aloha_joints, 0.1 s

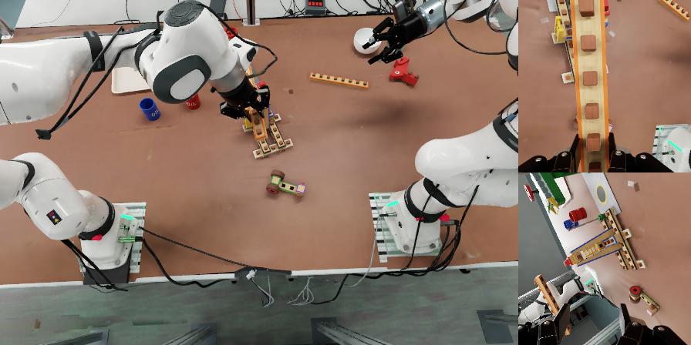R joints -29 6 20 -123 51 89 -19, 452 -379 305, -26 85 -45, -31 -52 -80, 58. L joints -48 -14 -17 -128 -15 133 -64, 199 2 357, 5 -34 -94, 11 -93 35, 32. Camera -257 11 1030, 39 -1 -92, -5 -100 -1
[-0.846, -0.242, -0.291, -2.235, -0.257, 2.315, -1.117, 0.35, -0.512, 0.105, 0.345, -2.140, 0.894, 1.547, -0.327, 0.65]

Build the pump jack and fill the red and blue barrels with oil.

[-0.861, -0.132, -0.258, -2.215, -0.402, 2.500, -0.915, 0.00, -0.532, 0.186, 0.341, -2.090, 0.938, 1.468, -0.474, 0.64]
